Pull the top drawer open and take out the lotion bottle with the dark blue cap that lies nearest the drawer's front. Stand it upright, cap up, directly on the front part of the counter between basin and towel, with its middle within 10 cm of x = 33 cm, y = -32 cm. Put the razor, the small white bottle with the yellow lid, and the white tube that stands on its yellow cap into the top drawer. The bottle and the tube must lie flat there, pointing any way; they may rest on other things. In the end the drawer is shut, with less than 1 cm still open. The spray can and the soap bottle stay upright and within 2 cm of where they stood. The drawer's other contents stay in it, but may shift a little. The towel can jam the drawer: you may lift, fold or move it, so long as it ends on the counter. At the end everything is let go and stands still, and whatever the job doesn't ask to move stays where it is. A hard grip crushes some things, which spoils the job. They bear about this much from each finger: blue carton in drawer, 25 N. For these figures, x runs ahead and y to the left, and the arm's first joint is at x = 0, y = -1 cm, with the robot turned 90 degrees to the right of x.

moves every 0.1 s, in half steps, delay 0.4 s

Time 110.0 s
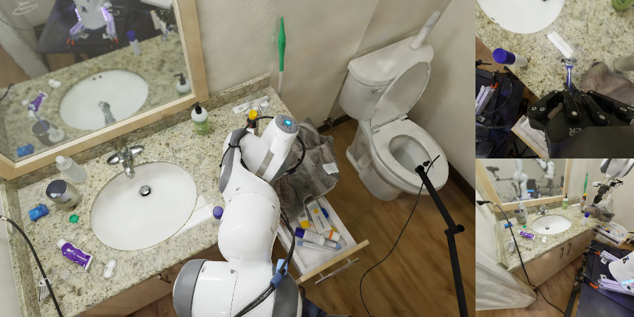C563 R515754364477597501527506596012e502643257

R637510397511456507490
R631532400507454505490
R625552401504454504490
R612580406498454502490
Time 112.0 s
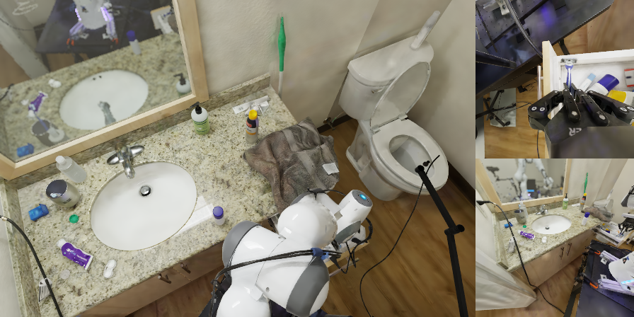C563 R576801305479593469457520588012e519657274

R517520526508494501490
R517518524508496501490
R517518524508496501490
R516518518506496501490
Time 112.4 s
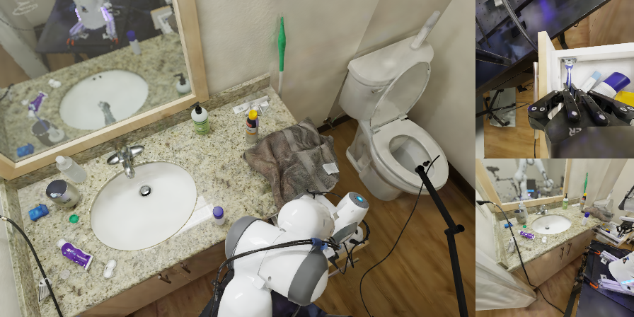C563 R576807305480592468456521587012e520660278

R514514513
R507510505
R502504504
hold
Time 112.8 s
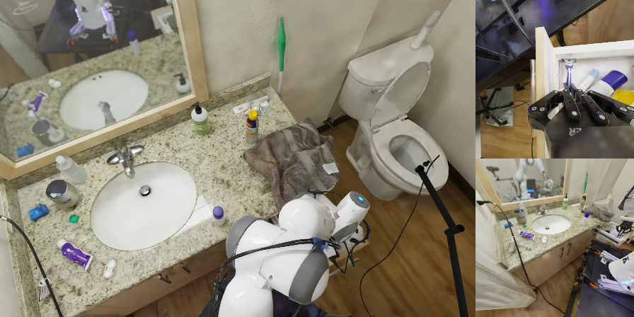C563 R577807307480593470455518587012e521661279

R496496500
R498496498
R498496498
R498496498
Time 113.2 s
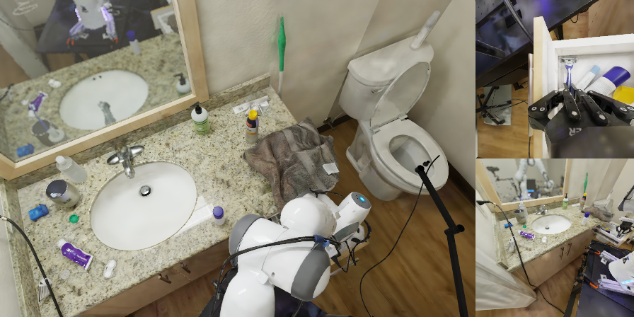C563 R579810308480593471454518587012e522663280

R498496498
R498496498
R498496498
R498496498
R498496498
R498496498
R498496498
R498496498
R498496498
R498496498
R496496496
R496498496
R496498496
R498500496
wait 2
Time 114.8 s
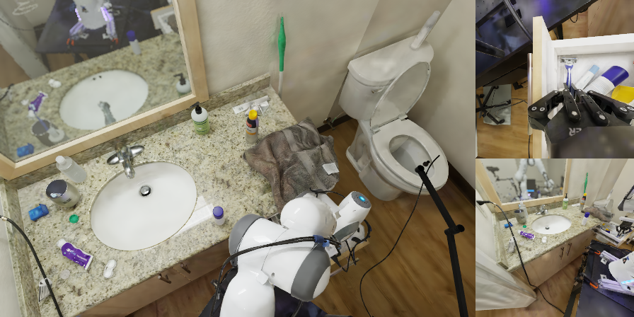C563 R579809308480594471454517587012e522663280

hold
hold
hold
R500498502500500500514
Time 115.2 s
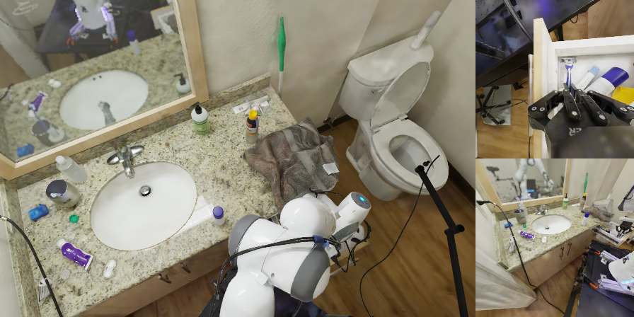C563 R579809308480593471454517587012e522663280

R500498502500500500510
R503476506500500500510
R505456507
R513418509
R521386508500500502500
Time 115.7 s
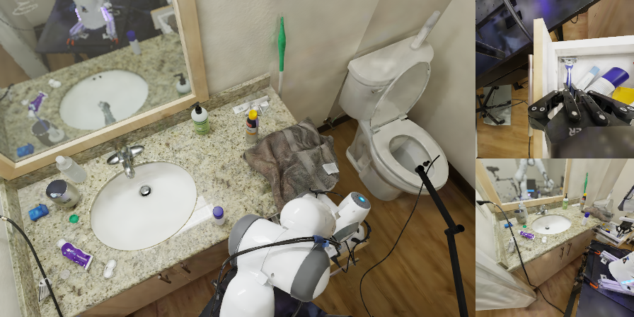C563 R578809308480593471454517587016e521662280

R549372490504502504500
R573368473509502507500
R597398452511502509478
R612430439514498513478
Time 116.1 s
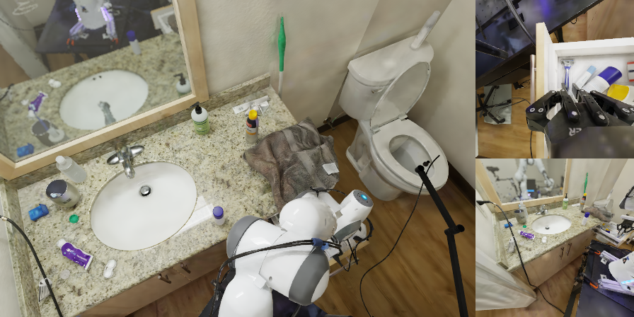C563 R580803309480594471454517587022e521660277

R621488431514496514482
R625534431514494514491
R610582445512494515500
R600618456510494513500
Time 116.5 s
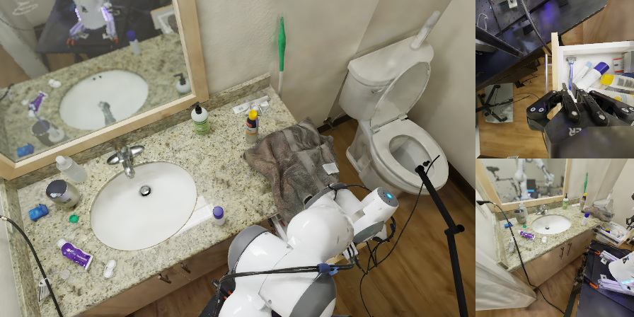C563 R589786305477595477456511589014e522653269

R563636474505492511500
R537640486503492508500
R515622504500492504500
R502598516500492502500
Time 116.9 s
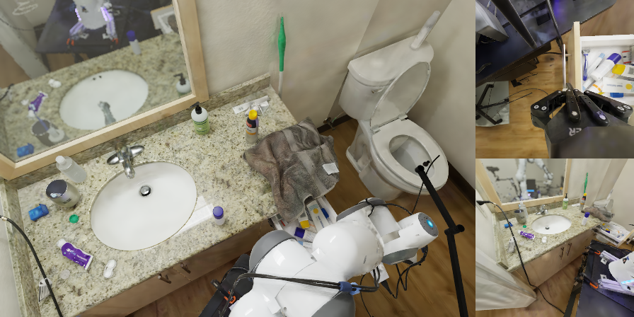C563 R605786293472595486457501590000e531655266

R496564535504494500500
R493540545506494501500
R485524560512496503500
R476518571517496506500
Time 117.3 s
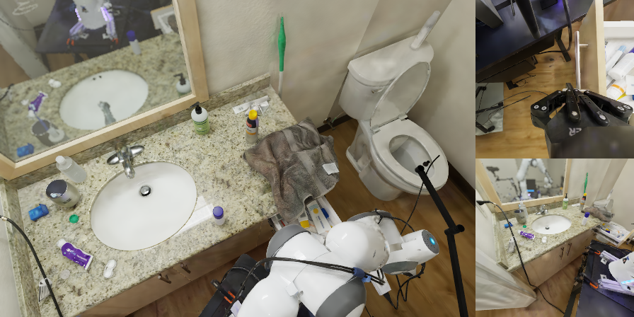C563 R608801289468594487456498590000e539664271

R453518600525496511500
R436518622532496514500
R422516638538496518500
R416512643541496519500
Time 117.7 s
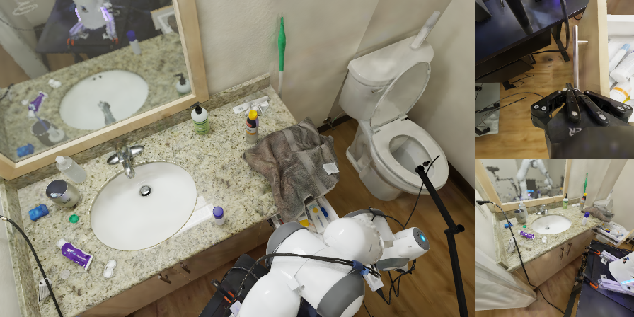C563 R605807292467593487455497589000e540667274

R416508641543498521500
R418506639545498521500
R419504636549498522500
R421502636551498524500
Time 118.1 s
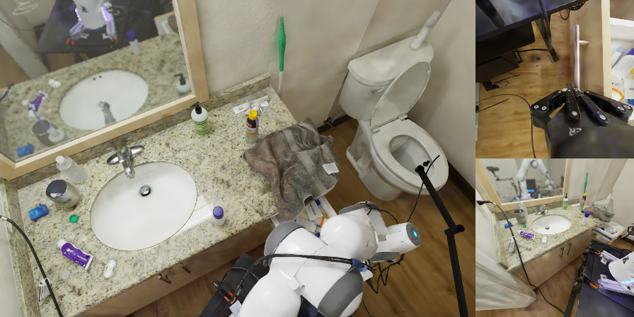C563 R596809307461592499456482588000e540668275

R421502636553498526500
R423502636554498528500
R430504625549496526500
R437506616545496527500
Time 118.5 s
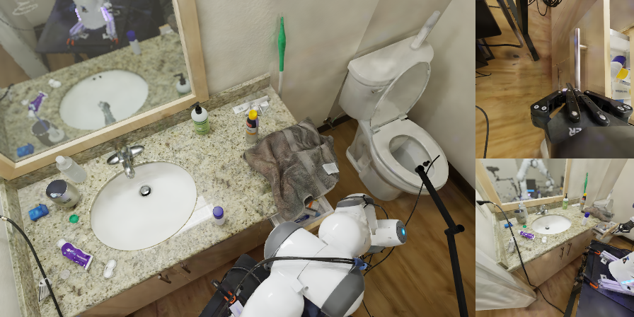C563 R584810326453586517458461582000e540668275

R453506598537496522500
R463506583530498519500
R476506567524498513500
R481504559519498510500
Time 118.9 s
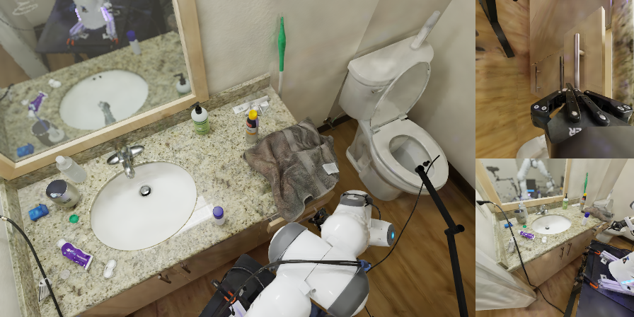C563 R572810342444575536464439571000e543671275

R484504552517498508500
R486504552515498508500
R486504552513498509500
R486504552513500507500
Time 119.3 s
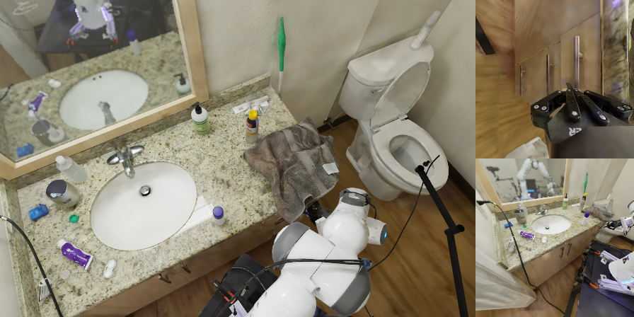C563 R567810351439567543468430564000e546674276

R489504546513500507500
R491500543513500507500
R493498541511500507500
R495496539511500505500
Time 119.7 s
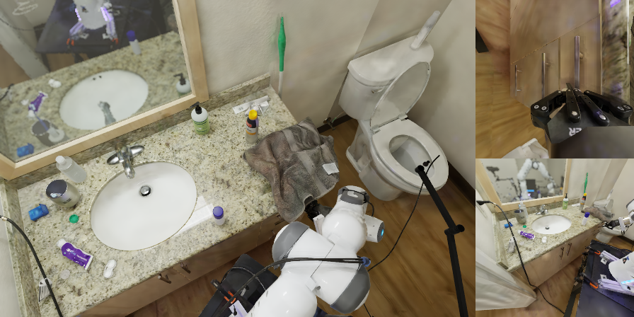C563 R565810355438565545468428561000e546676277

R494496537511500505500
R494496537511500505500
R494496537511500505500
R494496537511500505500
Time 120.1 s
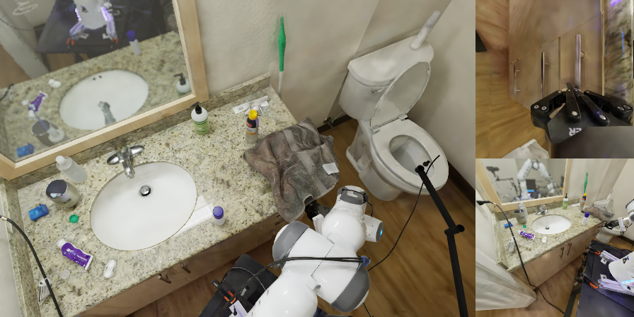C563 R564811356438564545469427561000e546677277

R504492518511500505500
R514488500511500505500
R532474464509500505540
R548462430504500504540
R554438407496500498540
R546420396489498493540
R529412406485498492540
R513414420481498492540
R501432439483500494540
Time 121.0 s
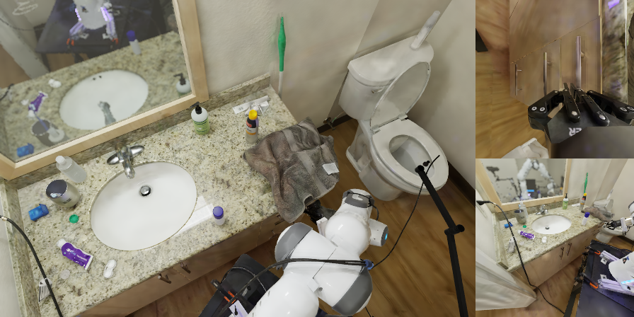C563 R569809351438563546469426560017e547675275

R494452452483498496540
R490476467488498497531
R491494477490500499522
R494504485494500501514
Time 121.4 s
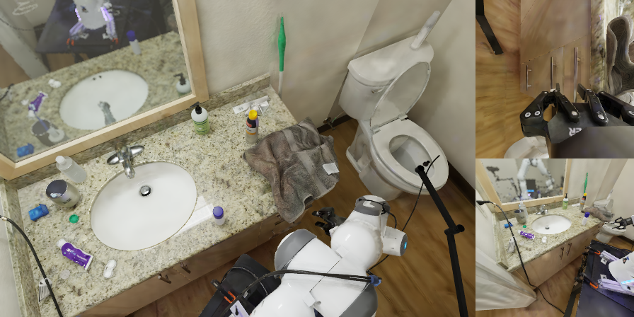C563 R576798339441569542466431564052e545666269

R496510486494500501505
R501510488
R501508492
R501506494
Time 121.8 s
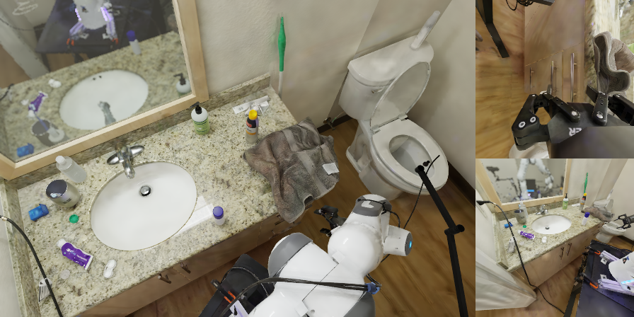C563 R575792335442571539465434567086e541660266

R502506498
R502504500
R502504500
R502504502
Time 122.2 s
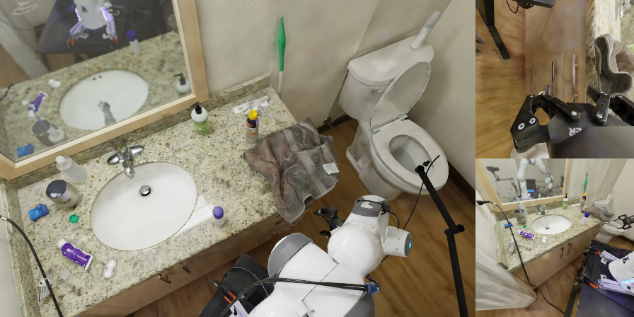C563 R575793334442572538465435568088e541660266

R502504502
R502504502
R502504502
hold
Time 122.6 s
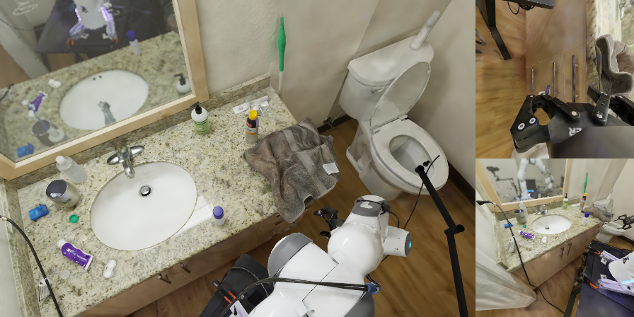C563 R575793334442572538465436568088e541660266

hold
hold
hold
hold
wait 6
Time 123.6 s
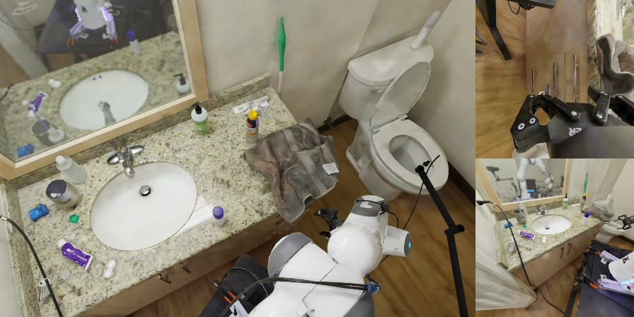C563 R575793334442572537465436568088e541660266

hold
hold
hold
hold
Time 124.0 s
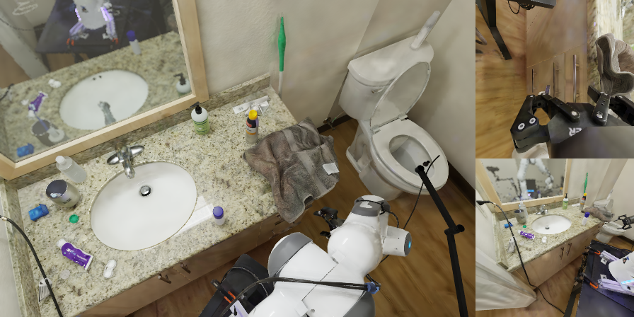C563 R575793334442572537465436568088e541660266

done
